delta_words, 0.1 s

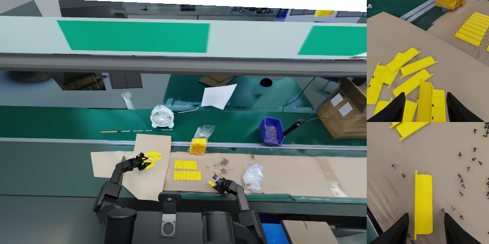R 261 1257 482, -43 82 38, 61 -5 79, 41. L -265 1200 650, 73 49 48, 55 -1 -83, 49. Camera 1264, 1 75 67, 100 -1 0

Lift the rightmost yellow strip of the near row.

R left 2 down 4 near 2 tipaway 0 open 1 L left 7 up 13 tipaway 1 tipleft 1 open 1
